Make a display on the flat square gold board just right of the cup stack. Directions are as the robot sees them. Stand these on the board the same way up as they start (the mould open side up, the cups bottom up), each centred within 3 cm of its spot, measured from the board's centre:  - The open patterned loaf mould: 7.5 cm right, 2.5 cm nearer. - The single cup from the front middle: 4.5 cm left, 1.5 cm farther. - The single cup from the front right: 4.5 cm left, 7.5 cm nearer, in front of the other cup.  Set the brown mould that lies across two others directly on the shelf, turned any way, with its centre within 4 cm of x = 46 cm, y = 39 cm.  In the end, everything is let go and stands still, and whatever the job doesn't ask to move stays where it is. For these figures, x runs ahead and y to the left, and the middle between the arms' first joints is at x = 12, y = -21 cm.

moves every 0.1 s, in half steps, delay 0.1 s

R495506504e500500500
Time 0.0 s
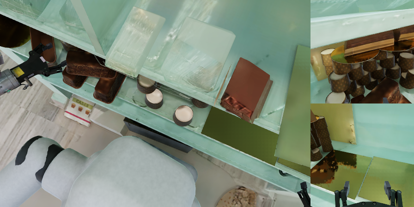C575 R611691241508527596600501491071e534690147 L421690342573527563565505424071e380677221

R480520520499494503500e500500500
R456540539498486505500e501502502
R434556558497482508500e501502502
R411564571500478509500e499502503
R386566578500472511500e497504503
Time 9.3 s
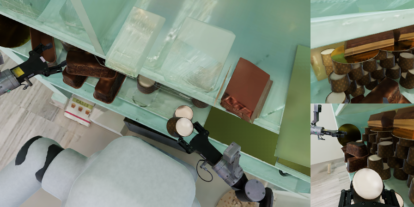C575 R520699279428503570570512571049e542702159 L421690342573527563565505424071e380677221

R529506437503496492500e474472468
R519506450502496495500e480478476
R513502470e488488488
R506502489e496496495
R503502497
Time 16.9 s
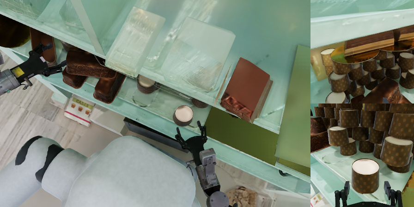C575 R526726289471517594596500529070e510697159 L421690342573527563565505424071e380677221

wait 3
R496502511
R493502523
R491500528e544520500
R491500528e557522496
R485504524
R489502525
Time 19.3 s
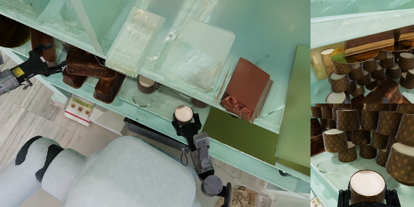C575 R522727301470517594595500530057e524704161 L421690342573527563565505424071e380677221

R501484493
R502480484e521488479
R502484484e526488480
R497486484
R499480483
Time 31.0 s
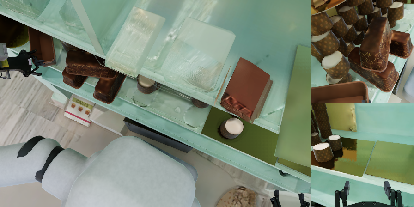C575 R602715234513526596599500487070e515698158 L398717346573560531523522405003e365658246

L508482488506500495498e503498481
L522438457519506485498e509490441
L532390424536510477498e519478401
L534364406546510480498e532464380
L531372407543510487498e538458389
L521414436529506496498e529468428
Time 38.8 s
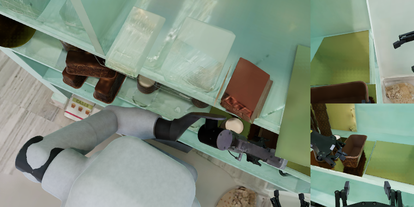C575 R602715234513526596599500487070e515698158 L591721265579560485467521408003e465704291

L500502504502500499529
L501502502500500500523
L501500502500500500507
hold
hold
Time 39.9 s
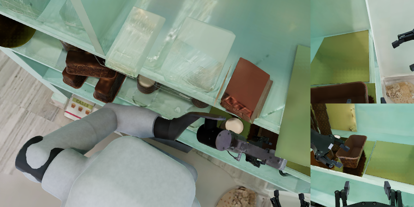C575 R602715234513526596599500487070e515698158 L589718265579560485467522408069e465703293

L490480498e499488518
L488478497e501486522
L488472499
L492482497
L497492499
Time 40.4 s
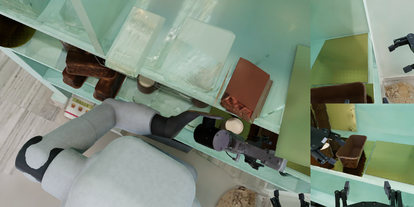C575 R602715234513526596599500487070e515698158 L587713264579559485466521408070e464702295

hold
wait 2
L494498501497500499500e493506499
L478498499488502497500e469522490
L455500498477504493500e439542477
L430502501471502489500e407554463
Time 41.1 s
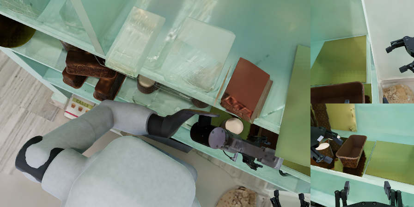C575 R602715234513526596599500487070e515698158 L583712264581555479465515408070e456706292

L408504504470502487500e382556448
L386506505475504487500e366550435
L372512503480506489500e358534428
L364516495488508492500e359516425
L367520487497508497500e370500429
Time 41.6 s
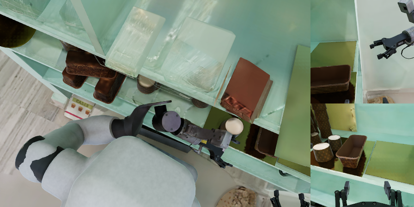C575 R602715234513526596599500487070e515698158 L554713264584541465460502408070e428715279

L381518479501510502500e390488440
L406514476502510504500e419484455
L442510484503506503500e450486472
L474506492e479494487
L494502496
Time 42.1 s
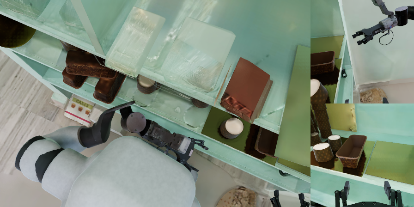C575 R602715234513526596599500487070e515698158 L535716260581543460455504411070e408713269

hold
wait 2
L498500501497500499500e498500496
L494500505493498499500e494498492
L489502514487496501500e488498483
L481504522480494500500e484496474
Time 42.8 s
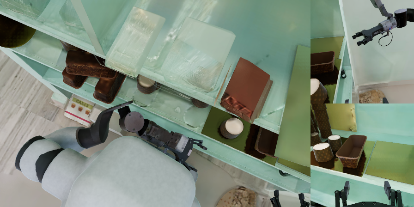C575 R602715234513526596599500487070e515698158 L533715261582541459455500411070e406713266

L476504530475490498500e475492465
L468506541471486500500e470490458
L457506550468482497500e465484452
L448504561467478495500e460480446
L434506569467476495500e459474444
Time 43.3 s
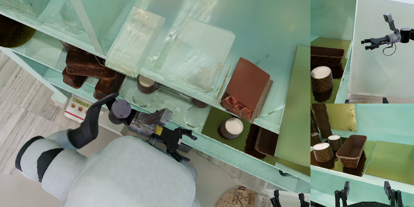C575 R602715234513526596599500487070e515698158 L525714271588525461466477409070e399710256

L423504578468474492500e459468442
L410504587470470492500e456462441
L396500591472466491500e455456439
L382496593475462489500e455448439
L368492592482462490500e456442441
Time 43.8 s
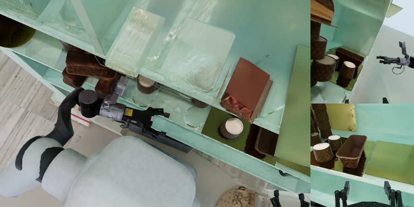C575 R602715234513526596599500487070e515698158 L501711293598506482486456411070e389700242

L358484590488462492500e458438446
L352472586492462493500e463434451
L348464577498462495500e464432455
L349454570505464496500e469430459
L355444558508468499500e472430467
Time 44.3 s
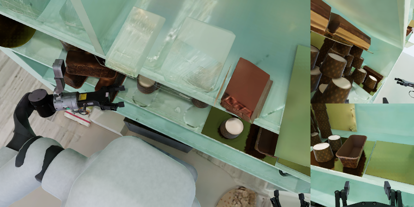C575 R602715234513526596599500487070e515698158 L464701314599495515511452413070e380684230

L366436549511472500500e474432472
L380430541513474501500e479434477
L394428532515478500500e483440481
L412432524514484502500e485446487
L429438519512486503500e490454492
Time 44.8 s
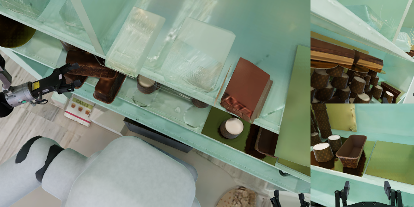C575 R602715234513526596599500487070e515698158 L435682324593490535529462412070e375670224

L447446513512490503500e492462493
L462460508510494502500e494472496
L478478505504496500500e497482497
L490492502e499492498
hold
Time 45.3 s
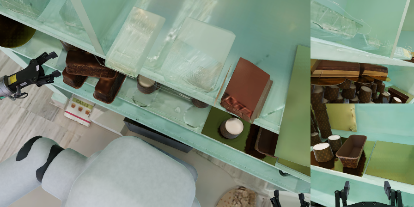C575 R602715234513526596599500487070e515698158 L427673326591488539534468411070e373663224

hold
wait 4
L494536527490498507500e488502523
L481616585470494520500e467508578
L471680625456492535500e455510623
L475654601465494533500e467506611
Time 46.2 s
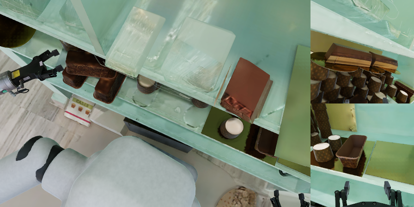C575 R602715234513526596599500487070e515698158 L423694341590509543543458420070e370663232

L489568544485498515500e487502554
L500516511
hold
hold
hold
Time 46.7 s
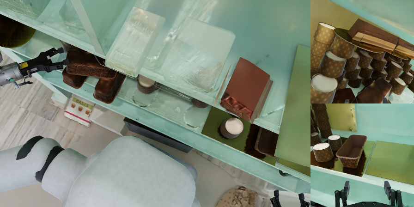C575 R602715234513526596599500487070e515698158 L422702346588518543546455423070e366664243

hold
L511504504
L519508509
L526510510502504499500
L520506506
L519504509
L523504512e503516507
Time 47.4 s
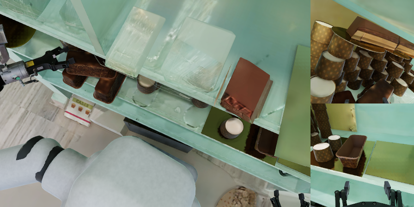C575 R602715234513526596599500487070e515698158 L426705349589518543546456423070e366665246

L529502511e502516510
L519500507
L510498489499508498500
L509498476499514498500
L507502477500512500500
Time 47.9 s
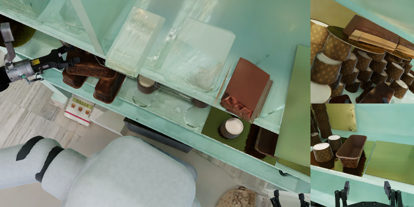C575 R602715234513526596599500487070e515698158 L430704348591516538541455421070e366667248

L505506476505514502500
L506506469509516505500
L503504481506510504500
L502504484515510504500
L503508481525514506500
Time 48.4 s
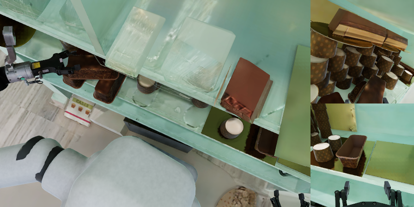C575 R602715234513526596599500487070e515698158 L431705343594517529533464413070e366666249

L504510479529514507500
L504510479529514507500
L502506486517508503500e494484507
L501504488515508504500e493478510
L500512480519512509500
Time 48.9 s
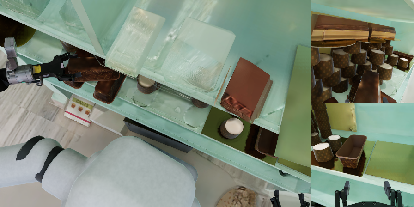C575 R602715234513526596599500487070e515698158 L432707338596516523525486404070e366666249

L500508485516508506500
L501506487514506502500
L502506486517508503500
L502504490510506502500e495484509
L500500496503502501492e493480510
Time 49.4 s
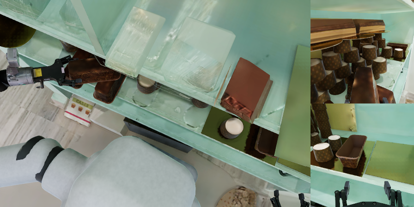C575 R602715234513526596599500487070e515698158 L433708335597516519519501402070e366666250

L498506496499502503492
L499502498500500500484
L500500500500500500484
L499500498500500500484
L499500498500500500484
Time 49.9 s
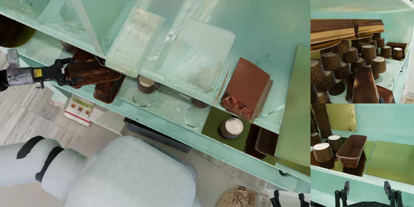C575 R602715234513526596599500487070e515698158 L433708335597517518518500402055e365664251

L500500500500500500484
L500500500500500500492
L499500498500500500492
L499496498500500500492
L500492500
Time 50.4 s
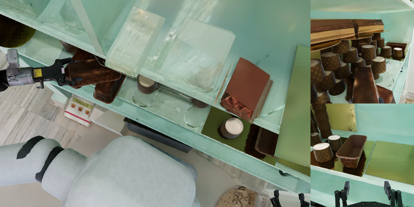C575 R602715234513526596599500487070e515698158 L433708335597517518518500402054e365663251

L496482502
L492476501
L492474501
L492474501
L496484500
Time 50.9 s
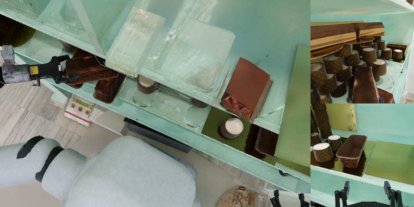C575 R602715234513526596599500487070e515698158 L431703336597517518518500402054e365663250

L497494499
hold
hold
L489494505501496502490e502502490
L459478516508484503490e506510464
L417458526517468508490e516518434
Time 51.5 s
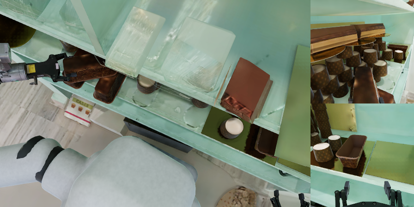C575 R602715234513526596599500487070e515698158 L427701337596518523523502403054e367664245

L377442529521454513490e527526409
L348432518520446515490e540530399
L334430498518442516490e549530399
L339438478516444517490e553526408
L367450468513452514490e549522428
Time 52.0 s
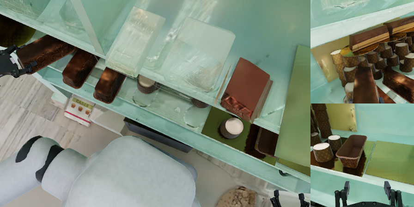C575 R602715234513526596599500487070e515698158 L390686339572524565561522424054e374669226

L416468474509468509490e534514454
L468486488503488503490e514506483
L495494498
hold
hold
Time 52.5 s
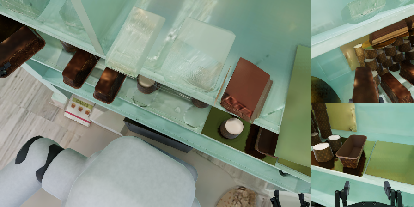C575 R602715234513526596599500487070e515698158 L380682336562524575570526434054e381674218

hold
L496508506499496498490e504510500
L490536526499484492490e517538503
L488574551499470483490e533572509
L500602572497462475490e548598520
L517614587497460473490e560610532
L538610595495464474490e566608545
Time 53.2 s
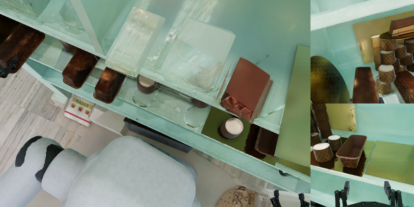C575 R602715234513526596599500487070e515698158 L377703350541520589589514456054e388688222

L557592593496472477490e567594551
L560564580499480483490e556572547
L548534553500490489490e537544534
L525510522500498496490e515518515
L507500506
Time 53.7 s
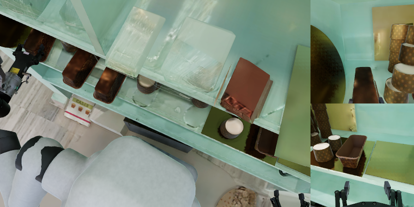C575 R602715234513526596599500487070e515698158 L387718366529518594595501470054e399704230

hold
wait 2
L503514501
L503526501502498499490
L503532501
L502522499
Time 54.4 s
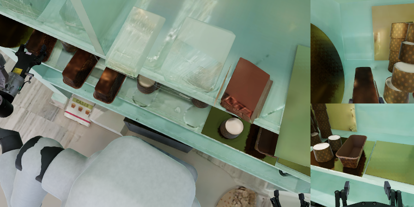C575 R602715234513526596599500487070e515698158 L387721366529517594596501471054e401705231

L500512500
L500510500
L502508499499500498517
L503504501499500498517
L503502501500500500513
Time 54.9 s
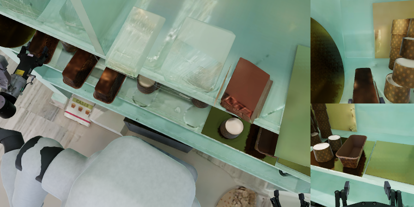C575 R602715234513526596599500487070e515698158 L387723366528517594596501471067e401706231

hold
hold
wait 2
L498494490
L494486481
L491480475
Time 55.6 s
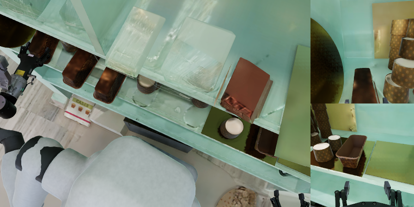C575 R602715234513526596599500487070e515698158 L387722365528517594596501471070e402705230

L493482479
L493484479
L492482477
L491480475
L492482477
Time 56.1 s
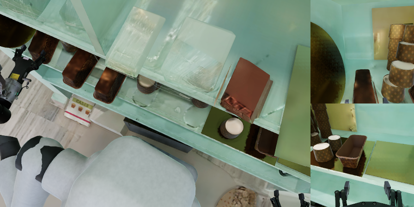C575 R602715234513526596599500487070e515698158 L385718360528517594596501471070e402703226

L492484477
L492482477
L492480477
L494484481
L495492489e491486489
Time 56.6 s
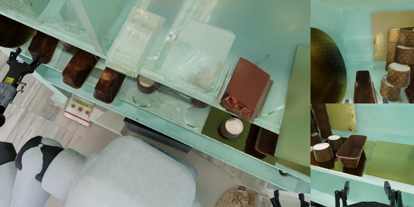C575 R602715234513526596599500487070e515698158 L384713355528517594596501471070e402701222

L498498495e490490493
hold
hold
hold
hold
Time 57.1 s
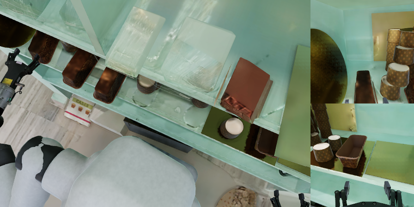C575 R602715234513526596599500487070e515698158 L383713354528517594596501471070e401700221

hold
hold
hold
hold
hold
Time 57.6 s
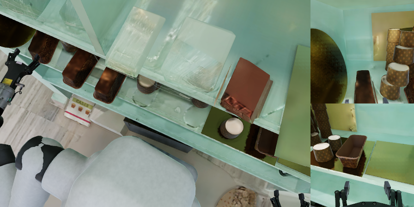C575 R602715234513526596599500487070e515698158 L383713354528517594596501471070e401700221

hold
hold
hold
hold
hold
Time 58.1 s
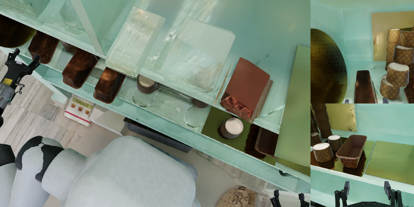C575 R602715234513526596599500487070e515698158 L383713354528517594596501471070e401700221

done
